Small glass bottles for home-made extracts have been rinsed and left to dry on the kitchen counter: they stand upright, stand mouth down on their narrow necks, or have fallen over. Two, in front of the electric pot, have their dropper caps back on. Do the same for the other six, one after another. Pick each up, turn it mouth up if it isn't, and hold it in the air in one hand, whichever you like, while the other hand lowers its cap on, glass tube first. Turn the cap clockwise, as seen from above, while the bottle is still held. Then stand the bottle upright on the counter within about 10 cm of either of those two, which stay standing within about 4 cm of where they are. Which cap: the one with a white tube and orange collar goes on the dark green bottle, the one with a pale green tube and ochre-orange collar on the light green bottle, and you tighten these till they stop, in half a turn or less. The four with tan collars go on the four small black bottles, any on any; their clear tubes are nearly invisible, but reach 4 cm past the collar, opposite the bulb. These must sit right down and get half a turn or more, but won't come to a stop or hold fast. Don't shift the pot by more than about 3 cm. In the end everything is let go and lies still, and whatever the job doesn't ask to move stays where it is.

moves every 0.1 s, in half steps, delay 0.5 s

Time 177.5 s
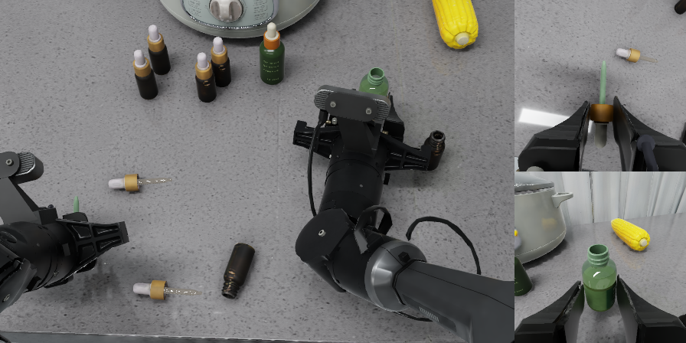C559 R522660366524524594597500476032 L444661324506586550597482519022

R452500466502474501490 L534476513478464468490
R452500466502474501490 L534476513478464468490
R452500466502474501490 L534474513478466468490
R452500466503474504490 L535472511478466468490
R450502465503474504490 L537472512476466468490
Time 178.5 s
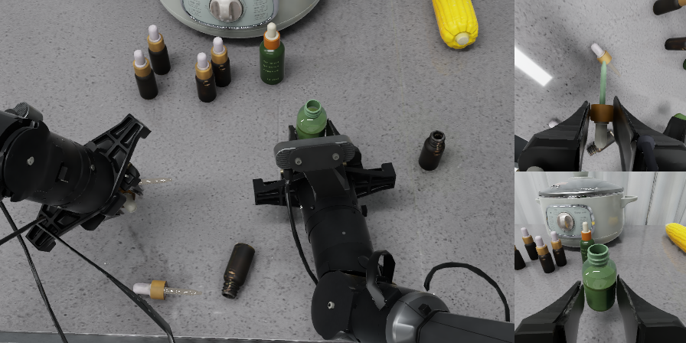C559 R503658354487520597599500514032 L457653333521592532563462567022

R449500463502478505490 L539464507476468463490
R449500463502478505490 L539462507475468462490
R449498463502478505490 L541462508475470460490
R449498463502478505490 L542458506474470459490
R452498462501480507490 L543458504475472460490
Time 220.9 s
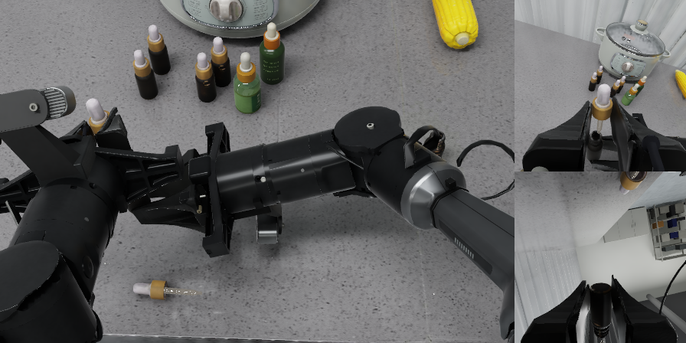C559 R461647327404528493502484401021 L459621331498546589598485510019

L496496500
L496498498
L496496498
L496498498
L496498498
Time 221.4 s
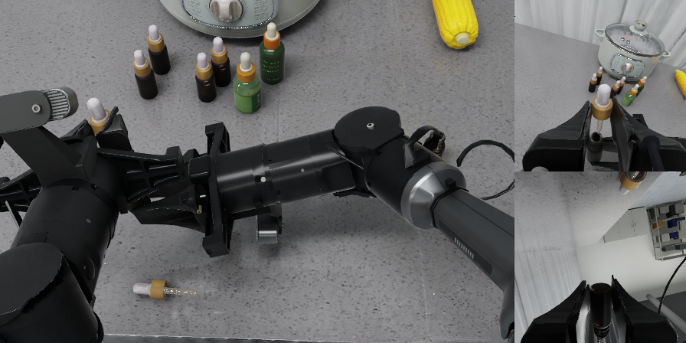C559 R461647327404528493502484401021 L459621332498545589599487509019

hold
hold
hold
L498504499
L498506499
L501510498
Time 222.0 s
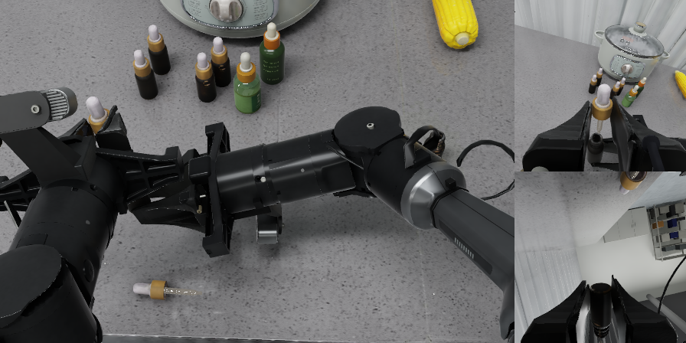C559 R461647327404528493502484401021 L459621331498544590599487509019

L501510498
L501512498
L501514498
L503512499
L503514499
L505514498
L505514498
L507514499
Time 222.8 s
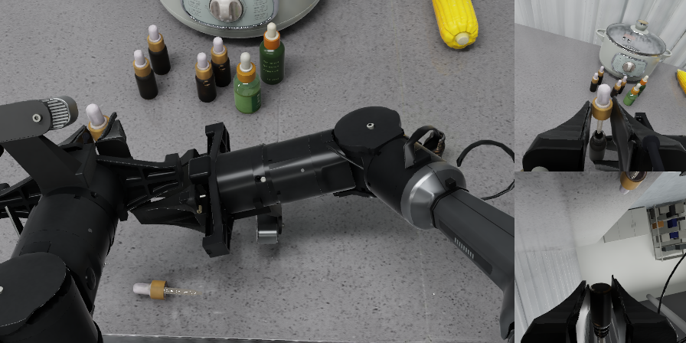C559 R461647327404528493502484401021 L458623331497545589599487509019

L507516499
L507516499
L507518499
L505520498
L507518499
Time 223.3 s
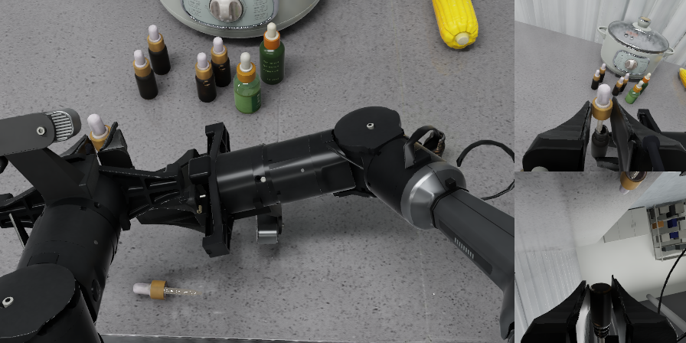C559 R461647327404528493502484401021 L458625330497544590599487510019

L507520499
L506520501
L506520501
L506522501
L505524498
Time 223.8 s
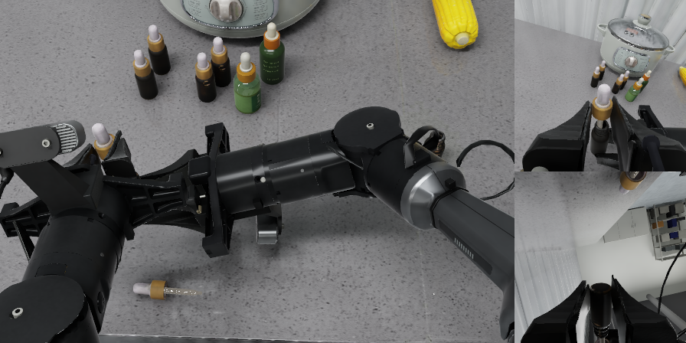C559 R461647327404528493502484401021 L459628330497544590599486510019

L504524500
L504524500
L504524500
L504522500
L504524500
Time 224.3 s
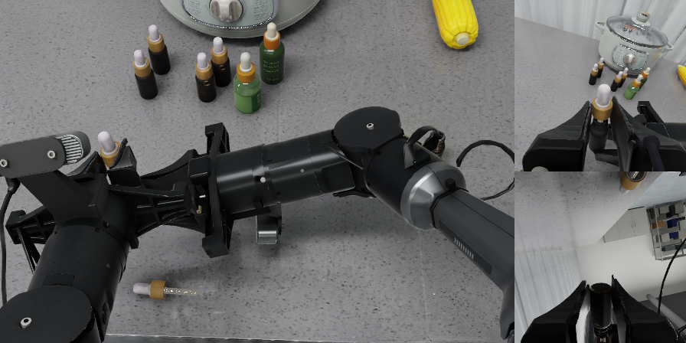C559 R461647327404528493502484401021 L460630329499544590599485509019

L504526500
L504524500
L503518499
L502512501
L502510501
